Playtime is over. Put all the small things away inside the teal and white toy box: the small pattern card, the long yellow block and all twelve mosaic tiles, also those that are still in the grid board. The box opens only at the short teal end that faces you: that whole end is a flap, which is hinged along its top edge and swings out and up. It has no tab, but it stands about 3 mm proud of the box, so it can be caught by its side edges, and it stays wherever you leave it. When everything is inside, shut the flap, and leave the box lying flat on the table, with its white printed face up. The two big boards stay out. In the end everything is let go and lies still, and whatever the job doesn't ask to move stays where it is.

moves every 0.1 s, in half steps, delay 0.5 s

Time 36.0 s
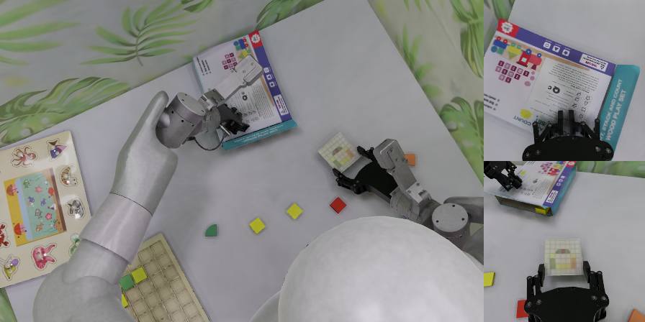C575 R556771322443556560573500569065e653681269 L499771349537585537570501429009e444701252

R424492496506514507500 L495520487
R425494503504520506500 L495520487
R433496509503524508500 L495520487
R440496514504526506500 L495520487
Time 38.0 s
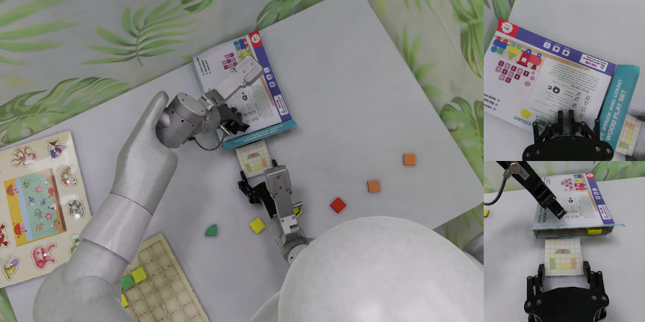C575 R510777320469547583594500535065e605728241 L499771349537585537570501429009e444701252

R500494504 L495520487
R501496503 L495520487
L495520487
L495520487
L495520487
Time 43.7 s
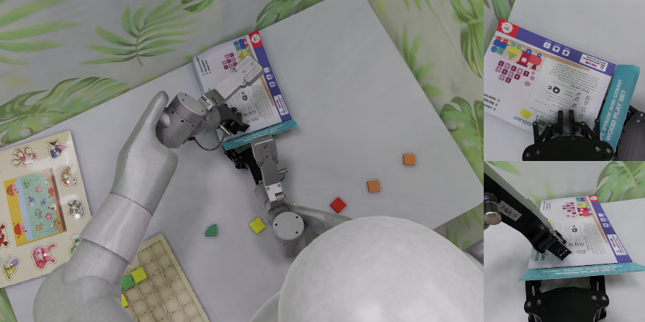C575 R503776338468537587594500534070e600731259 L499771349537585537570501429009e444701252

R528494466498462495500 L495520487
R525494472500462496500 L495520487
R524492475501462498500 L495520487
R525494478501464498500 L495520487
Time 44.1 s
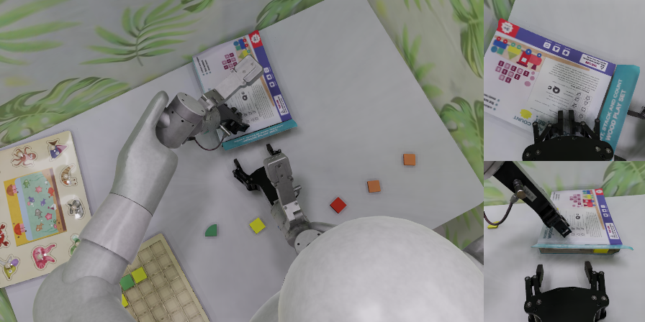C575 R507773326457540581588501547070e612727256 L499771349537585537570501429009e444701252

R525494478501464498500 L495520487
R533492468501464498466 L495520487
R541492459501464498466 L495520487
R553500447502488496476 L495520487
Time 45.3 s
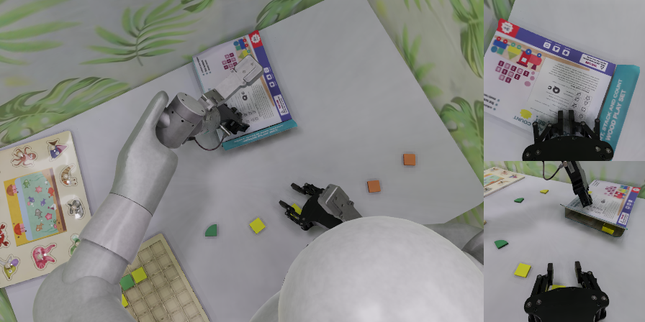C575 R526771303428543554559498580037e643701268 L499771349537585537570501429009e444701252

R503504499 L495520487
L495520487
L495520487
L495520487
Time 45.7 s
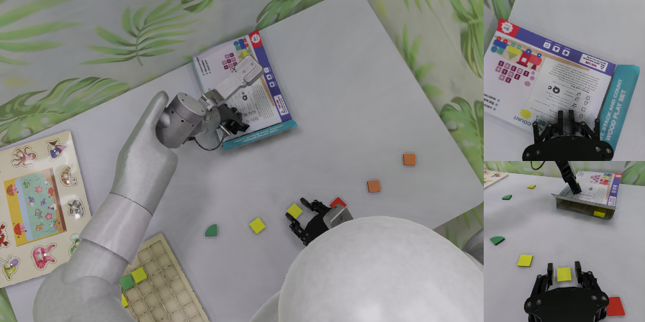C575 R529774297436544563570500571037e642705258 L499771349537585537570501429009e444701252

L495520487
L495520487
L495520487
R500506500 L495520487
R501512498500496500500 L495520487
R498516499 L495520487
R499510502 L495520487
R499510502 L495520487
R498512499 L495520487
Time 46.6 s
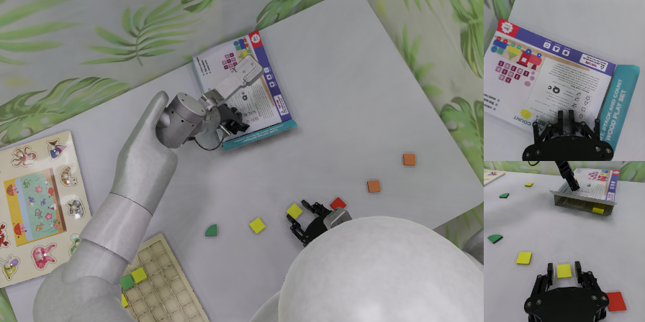C575 R530775297437544564572500570037e641705256 L499771349537585537570501429009e444701252

R498512499 L495520487
R496506498 L495520487
R496502498500498500479 L495520487
R496500498500498500479 L495520487
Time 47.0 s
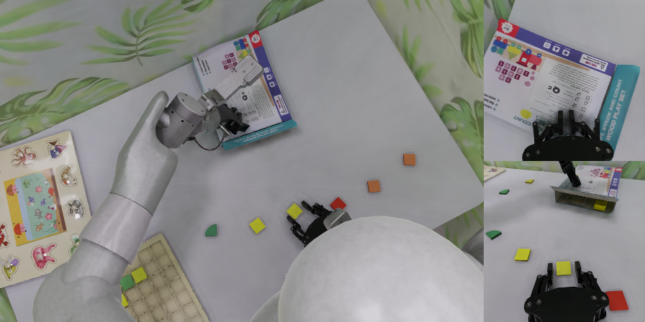C575 R530778297436544564571500571037e641706256 L499771349537585537570501429009e444701252

R498500499500500500485 L495520487
R498502499500500500492 L495520487
R498502499500500500492 L495520487
R500500500500498500492 L495520487
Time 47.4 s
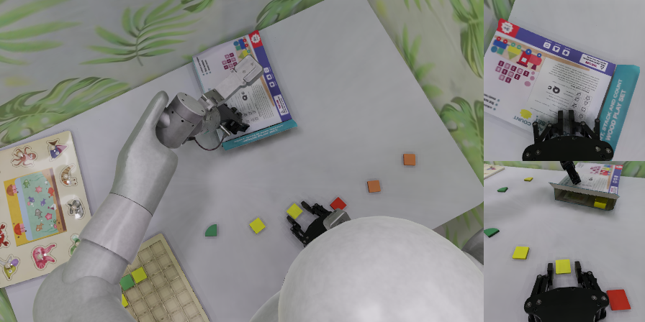C575 R530779297436544564571500571034e640707256 L499771349537585537570501429009e444701252

L495520487
L495520487
L495520487
L495520487
L495520487
L495520487
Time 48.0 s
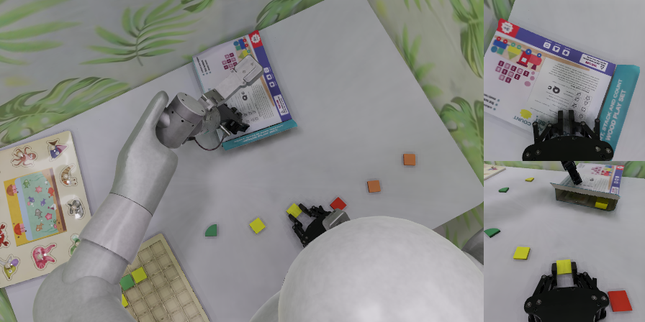C575 R530779297436544563570500571023e640707256 L499771349537585537570501429009e444701252

L495520487
L495520487
R500496500 L495520487
R500492500 L495520487
R500484500 L495520487
R501478498 L495520487
R491466516500498500490 L495520487
R481456533500496500490 L495520487
R464462565 L495520487
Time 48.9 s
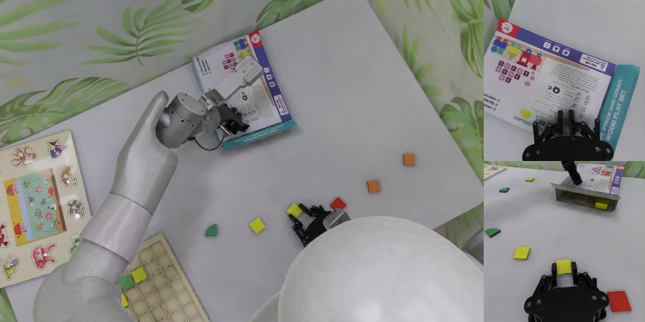C575 R530779297436543563570500572023e640706257 L499771349537585537570501429009e444701252

R450474587500500500490 L495520487
R451488590502516501490 L495520487
R456494577504530502490 L495520487
R466506555502538501490 L495520487
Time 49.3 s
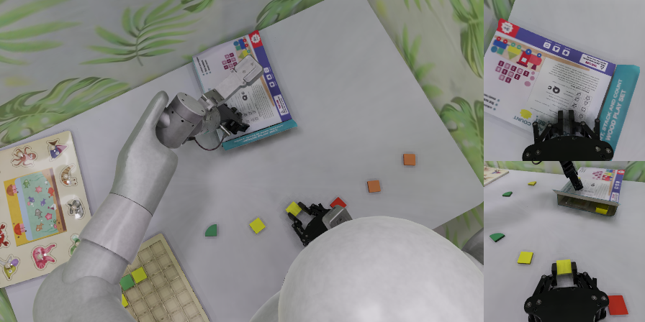C575 R529774298435544562569500572023e641706258 L499771349537585537570501429009e444701252

R469506548501538503490 L495520487
R470510546499536502490 L495520487
R470514550499536502490 L495520487
R469514557501530503490e411542479 L495520487
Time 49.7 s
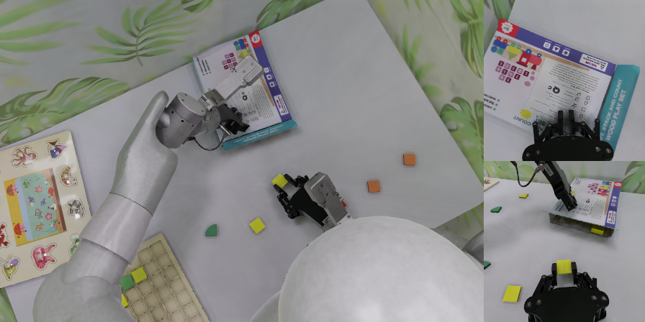C575 R521771312439546565573500568023e636711261 L499771349537585537570501429009e444701252

R470514561503524503490 L495520487
R481510550504514502490 L495520487
R484504539504506502490 L495520487
R493502521 L495520487
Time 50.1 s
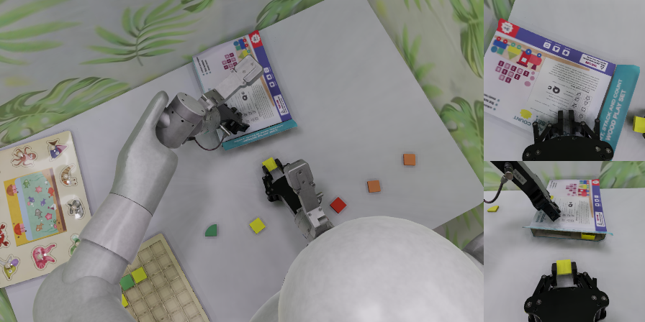C575 R516774322458546579588499547023e620723254 L499771349537585537570501429009e444701252

R498498510 L495520487
L495520487
L495520487
L495520487
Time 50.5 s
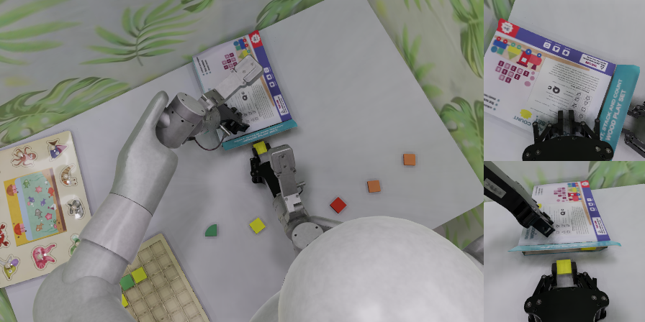C575 R511777332469544584594500535023e607729253 L499771349537585537570501429009e444701252

L495520487
L495520487
L495520487
L495520487
R498500506 L495520487
R495502511 L495520487
R494502515 L495520487
R496502509 L495520487
R498502510 L495520487
R497504512 L495520487
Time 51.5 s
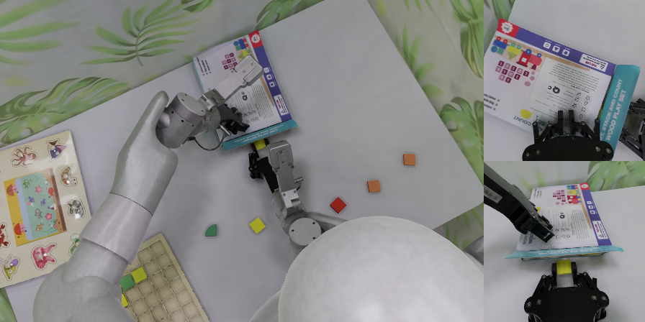C575 R511777334469544585594500534023e606730254 L499771349537585537570501429009e444701252

R496502516 L495520487
R495500511 L495520487
R495502511 L495520487
R496504514502500501490 L495520487
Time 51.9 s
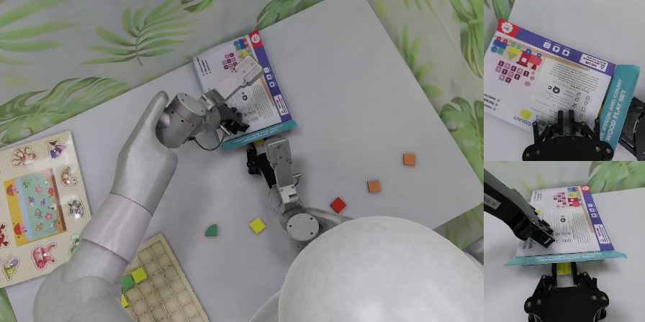C575 R510777336469543585594500534023e604730255 L499771349537585537570501429009e444701252

R496504516 L495520487
R498502510 L495520487
R496500509 L495520487
R497502512502500501490 L495520487
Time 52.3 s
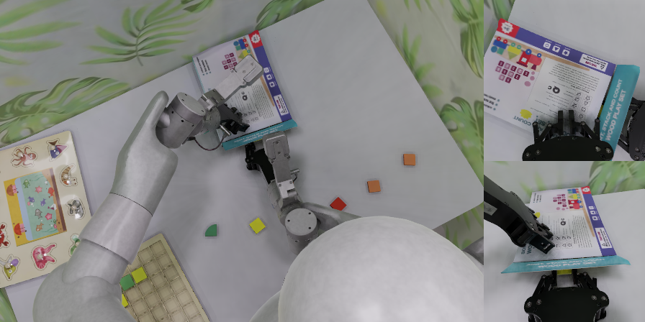C575 R509777338469543585594500534023e603731256 L499771349537585537570501429009e444701252

R496502516 L495520487
R496502514 L495520487
R495502511503500499490 L495520487
R497504507 L495520487
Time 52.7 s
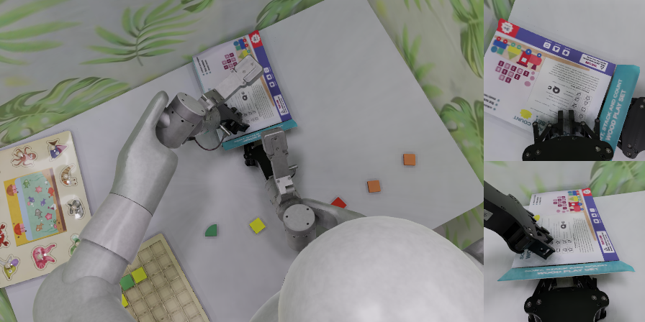C575 R508778341469542585594500534023e602731257 L499771349537585537570501429009e444701252

R498502504 L495520487
L495520487
L495520487
L495520487
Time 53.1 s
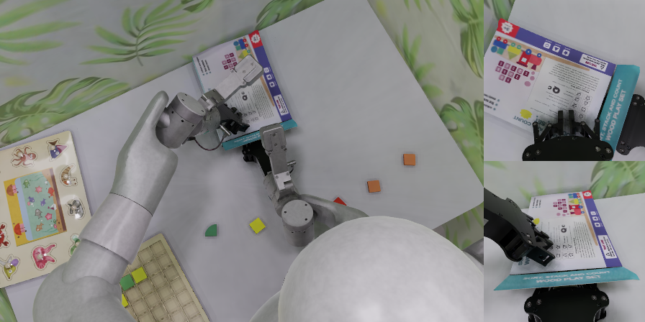C575 R507778343469541586594500534023e601731259 L499771349537585537570501429009e444701252

L495520487
L495520487
L495520487
L495520487
R502502496500500500514 L495520487
R502500494500500500505 L495520487
R505498489 L495520487
R507494483 L495520487
R514492462 L495520487
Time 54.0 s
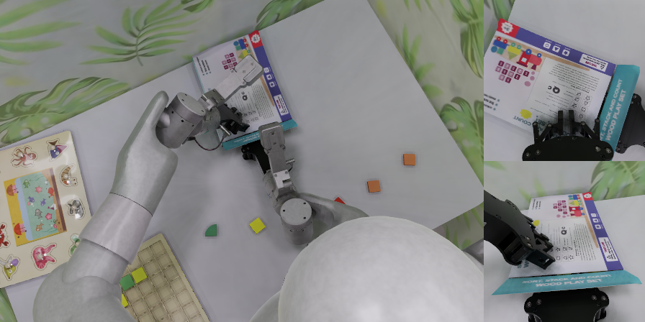C575 R507778344469541586594500534023e600731259 L499771349537585537570501429009e444701252

R522490444 L495520487
R532490431496498500500 L495520487
R537488429492496499500 L495520487
R557482427493490497500 L495520487
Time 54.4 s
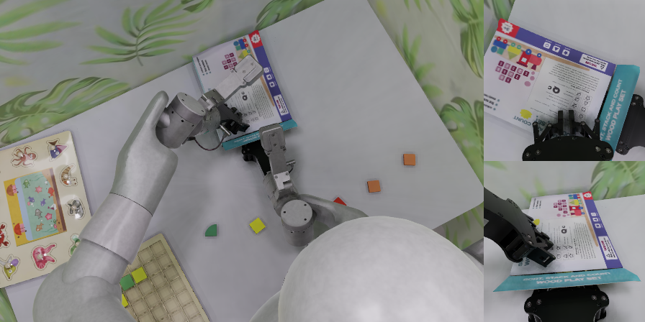C575 R507778343469541586594500534029e601731258 L499771349537585537570501429009e444701252

R572478424494484498500 L495520487
R587482428497478497500 L495520487
R592484433499476497500 L495520487
R597492437499476497508e615398510 L495520487
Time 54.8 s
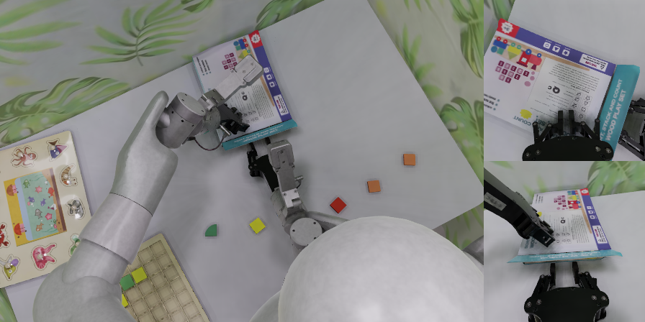C575 R511775333468542585594500535028e608728254 L499771349537585537570501429009e444701252

R597498435499474497508e601390519 L495520487
R597508437501474498506 L495520487
R593516440502476496500 L495520487
R578524449500480496500 L495520487
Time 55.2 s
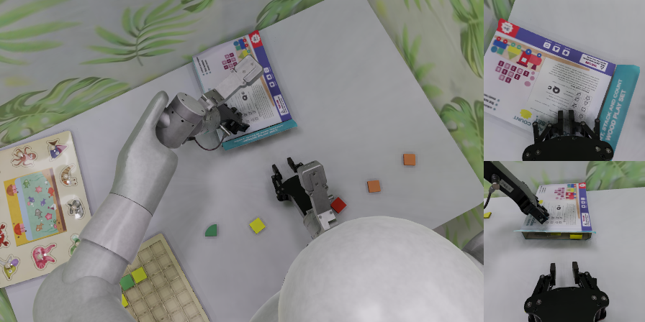C575 R524770319458544580589501546028e627718251 L499771349537585537570501429009e444701252

R562526457499482497500 L495520487
R540524473501488498500 L495520487
R526522485501494498500 L495520487
R509510493 L495520487
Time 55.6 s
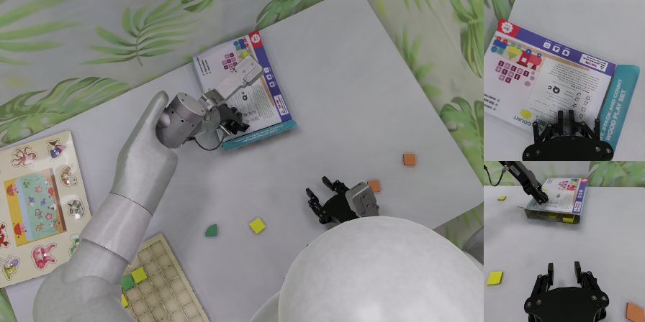C575 R542769307445543571579501561035e646699256 L499771349537585537570501429009e444701252

R503504497 L495520487
R499498497 L495520487
L495520487
L495520487
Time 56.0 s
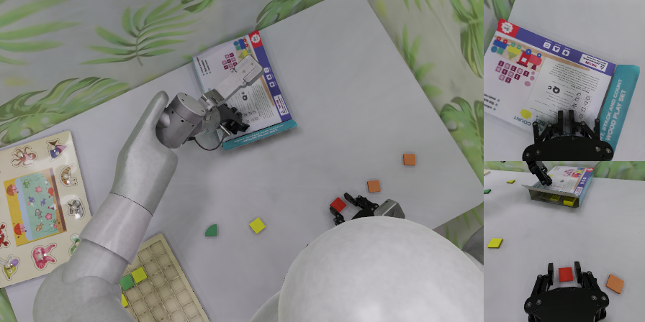C575 R553774300438543566573500569035e651689260 L499771349537585537570501429009e444701252

L495520487
L495520487
L495520487
L495520487
L495520487
R502508501 L495520487
R501514503 L495520487
R500516504500498500500 L495520487
R498510504 L495520487
R499510502 L495520487
R499514502 L495520487
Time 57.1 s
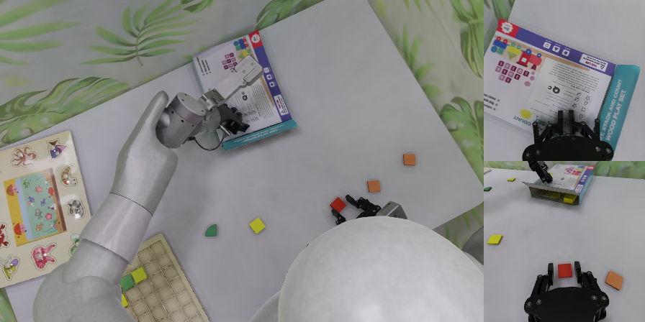C575 R554775300438543565572500569035e651689260 L499771349537585537570501429009e444701252

R498512504 L495520487
R498508504 L495520487
R497502501500500500480 L495520487
R497500501500500500480 L495520487
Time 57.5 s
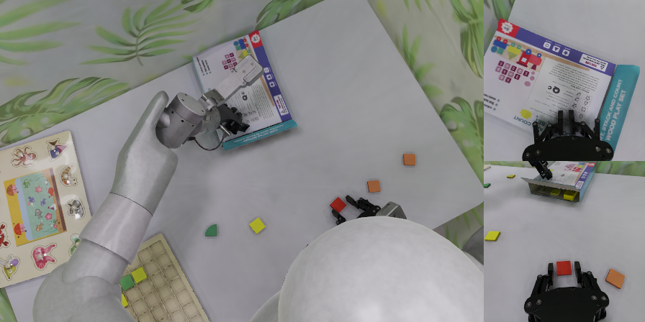C575 R554778300437544565572500570035e650690260 L499771349537585537570501429009e444701252

R497500501500500500485 L495520487
R499502502500500500492 L495520487
R499502502500500500492 L495520487
R500500500500500500492 L495520487
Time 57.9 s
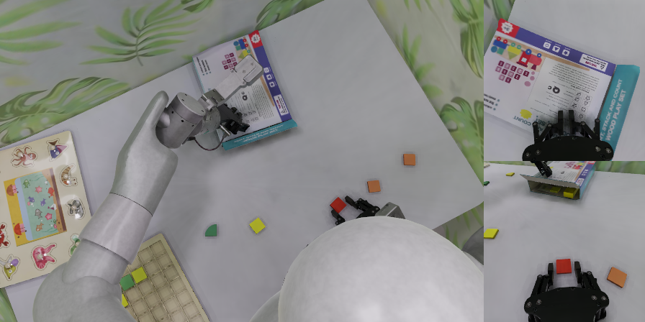C575 R554779300437544565572500570033e650691259 L499771349537585537570501429009e444701252

L495520487
L495520487
L495520487
L495520487
L495520487
L495520487
L495520487
L495520487
R500496500 L495520487
R500494500 L495520487
R502486501 L495520487
R501478503 L495520487
R483466508500490500490 L495520487
R467460516500480500490 L495520487
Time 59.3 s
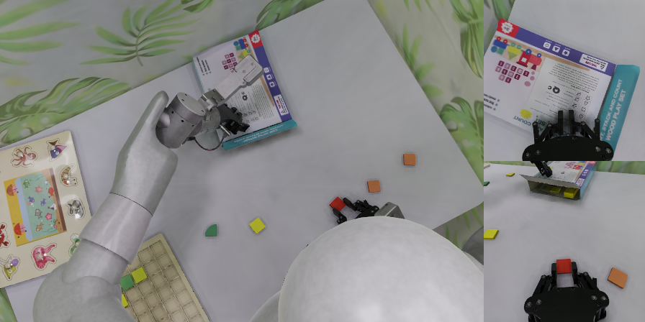C575 R554779300437543564572500570024e650691259 L499771349537585537570501429009e444701252

R447464527501470498490 L495520487
R433472535503464499490 L495520487
R418478543504466502490 L495520487
R410482548504470502490 L495520487
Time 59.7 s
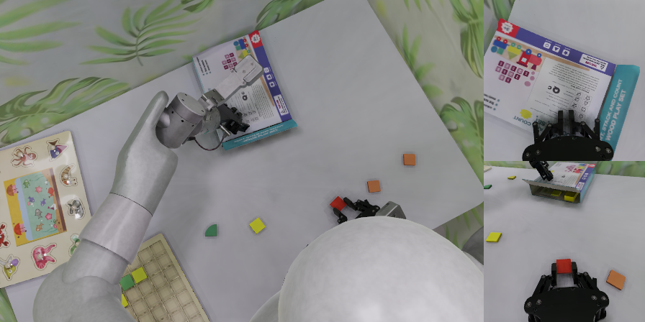C575 R553776300436544564571500571024e651689261 L499771349537585537570501429009e444701252

R402486556504494502490 L495520487
R401492560504518502490 L495520487
R412496543502532505490 L495520487
R429498533502538505490 L495520487
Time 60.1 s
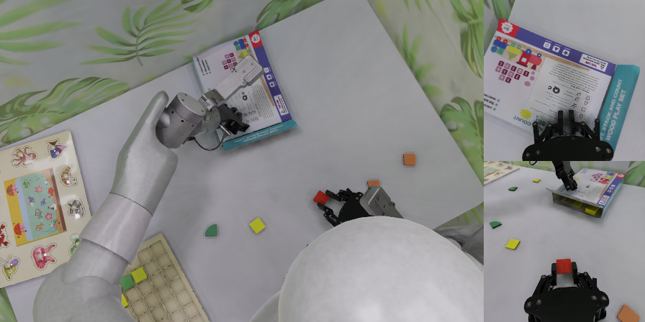C575 R542771303425546548554501584024e650688269 L499771349537585537570501429009e444701252

R444504524499538502490 L495520487
R450506520498538504490 L495520487
R454506522500538504490 L495520487
R454508522499538502490 L495520487
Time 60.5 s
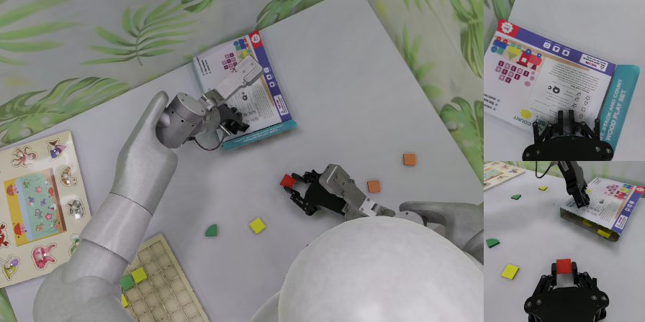C575 R525771312426546548554499584024e643701268 L499771349537585537570501429009e444701252

R451510527499538502490e393558450 L495520487
R450510531500538504490e384550455 L495520487
R453514539501534503490 L495520487
R454512546501528503490 L495520487
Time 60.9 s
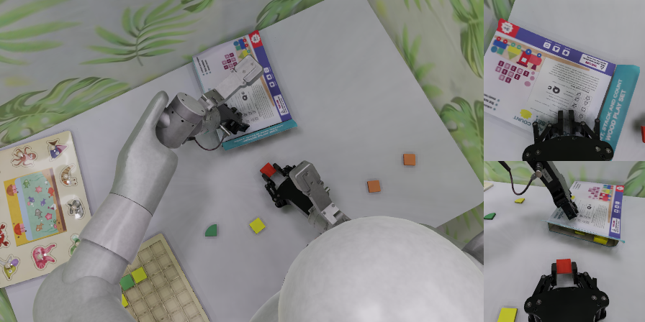C575 R515772317441545567575499566024e629717257 L499771349537585537570501429009e444701252

R466508544501518503490 L495520487
R477504538503508503490 L495520487
R492502525e488506523 L495520487
R497500512e498502519 L495520487
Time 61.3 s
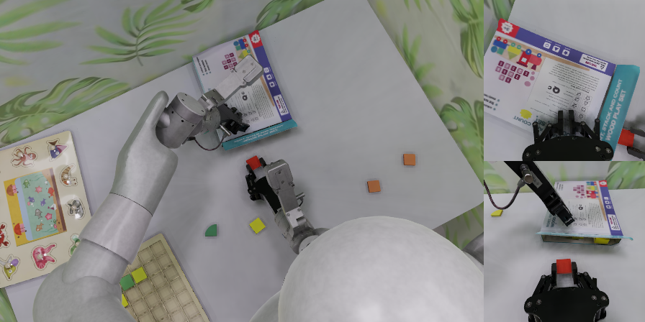C575 R507776322461545580590499545024e610727248 L499771349537585537570501429009e444701252

R498496504 L495520487
L495520487
L495520487
L495520487
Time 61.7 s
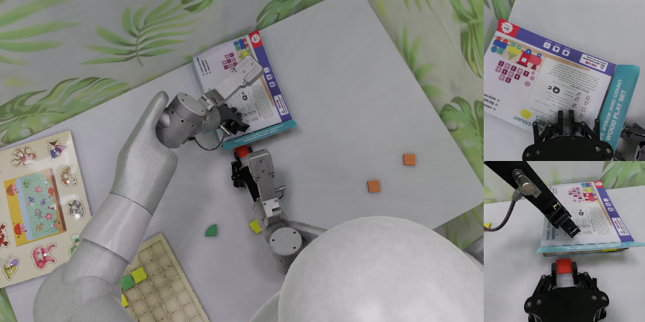C575 R501778329469544584594500535024e597731249 L499771349537585537570501429009e444701252

L495520487
L495520487
L495520487
R498500506 L495520487
R495502511 L495520487
R496502516 L495520487
R497500512 L495520487
R495500511e497502523 L495520487
R495502513e495502526 L495520487
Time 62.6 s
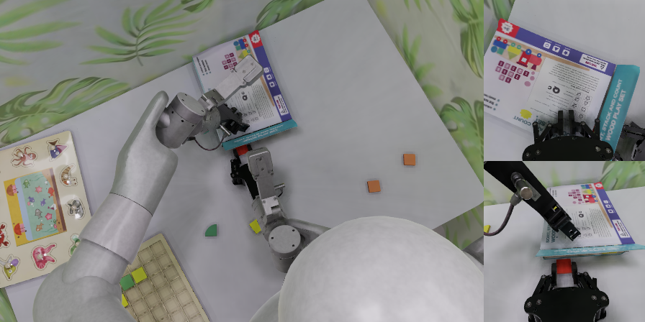C575 R501777330469544584594500535024e597732251 L499771349537585537570501429009e444701252

R494498519 L495520487
R496500516 L495520487
R495502513 L495520487
R496502516502502501490 L495520487
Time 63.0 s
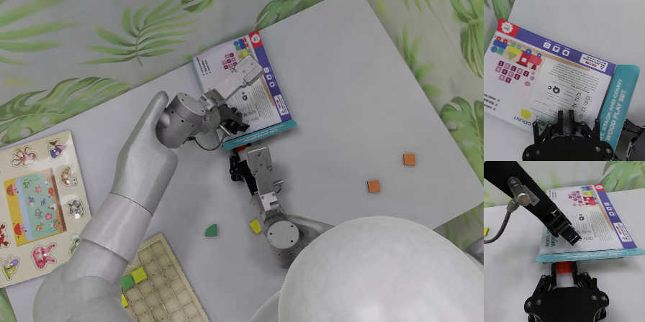C575 R500778332469544584594500534024e596732252 L499771349537585537570501429009e444701252

R494502515 L495520487
R495500511e499500523 L495520487
R495500511502500501490e500500526 L495520487
R496502516 L495520487
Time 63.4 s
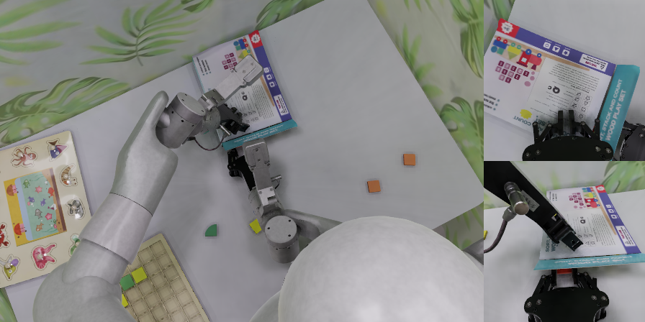C575 R499778335469543584594500535024e595732256 L499771349537585537570501429009e444701252

R496502516 L495520487
R495502513503498499490 L495520487
R497502512 L495520487
R498504510 L495520487
